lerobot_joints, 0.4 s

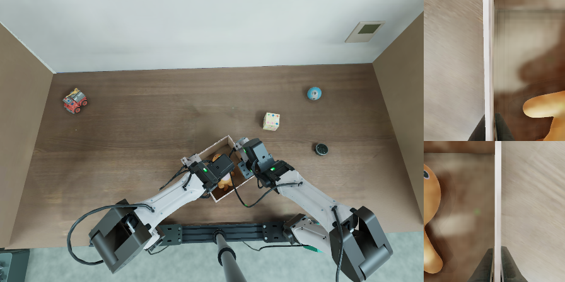R joints 30 79 37 -21 2 -2, 265 -97 77, 41 21 -89, 52 -85 4, 2. L joints -52 89 52 -51 -10 -82, 189 67 75, 16 7 -98, 53 -85 2, 2. Camera 60 39 903, 33 -1 -94, -3 -100 0
{"right_j1.pos": 30.4, "right_j2.pos": 78.7, "right_j3.pos": 37.4, "right_j4.pos": -20.9, "right_j5.pos": 2.1, "right_j6.pos": -2.0, "right_grip.pos": 2, "left_j1.pos": -51.8, "left_j2.pos": 88.9, "left_j3.pos": 52.4, "left_j4.pos": -50.6, "left_j5.pos": -10.1, "left_j6.pos": -82.2, "left_grip.pos": 3}

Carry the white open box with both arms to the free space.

{"right_j1.pos": 31.6, "right_j2.pos": 82.2, "right_j3.pos": 36.7, "right_j4.pos": -18.9, "right_j5.pos": -0.5, "right_j6.pos": -1.9, "right_grip.pos": 40, "left_j1.pos": -51.2, "left_j2.pos": 89.8, "left_j3.pos": 49.7, "left_j4.pos": -49.2, "left_j5.pos": -9.7, "left_j6.pos": -83.6, "left_grip.pos": 40}
